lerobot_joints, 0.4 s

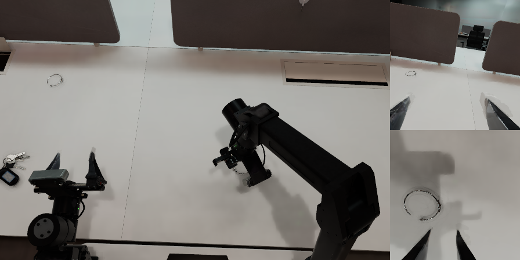R joints 32 108 84 -63 -5 -176, 299 -97 63, -5 10 -99, -47 87 11, 26. L joints 1 1 4 1 -2 -7, 244 312 199, 100 5 3, 5 -99 14, 86. Camera -2 17 875, 44 0 -90, 3 -100 1
{"right_j1.pos": 32.0, "right_j2.pos": 108.2, "right_j3.pos": 84.1, "right_j4.pos": -62.9, "right_j5.pos": -5.3, "right_j6.pos": -175.8, "right_grip.pos": 31, "left_j1.pos": 1.3, "left_j2.pos": 0.9, "left_j3.pos": 4.3, "left_j4.pos": 1.4, "left_j5.pos": -1.8, "left_j6.pos": -7.1, "left_grip.pos": 100}

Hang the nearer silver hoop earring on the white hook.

{"right_j1.pos": 32.1, "right_j2.pos": 108.0, "right_j3.pos": 84.1, "right_j4.pos": -64.2, "right_j5.pos": -5.8, "right_j6.pos": -175.9, "right_grip.pos": 31, "left_j1.pos": 1.3, "left_j2.pos": 0.9, "left_j3.pos": 4.3, "left_j4.pos": 1.4, "left_j5.pos": -1.8, "left_j6.pos": -7.1, "left_grip.pos": 100}
